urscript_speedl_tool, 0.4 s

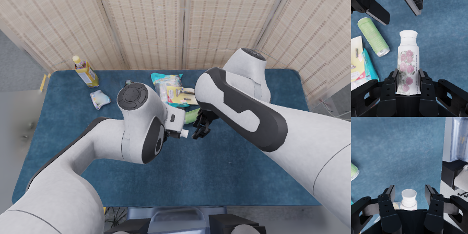R 74 662 223, -36 88 -31, -13 -38 -92, 50. L -29 670 229, 19 98 11, -23 15 -96, 30. Camera 894, 0 92 38, 100 0 0

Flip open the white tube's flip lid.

speedl(in_tool([-0.033, -0.005, 0.064, 0.00, 0.01, 0.01]), a=5) # right
rq_move(105) # right
speedl(in_tool([0.000, 0.000, 0.000, 0.00, 0.00, 0.00]), a=5) # left
rq_move(255) # left
